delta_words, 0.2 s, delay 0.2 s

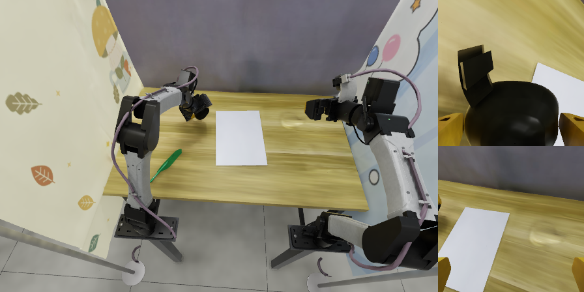R 331 522 515, -32 50 81, 95 14 28, 94. L -80 749 692, 31 84 44, 83 -47 31, 73. Camera 831, 1 83 56, 100 -1 0

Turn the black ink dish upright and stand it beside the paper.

R left 86 up 5 away 4 tipaway 18 ccw 23 tipleft 10 L right 63 up 93 near 43 tipaway 9 cw 2 tipright 31 close 5
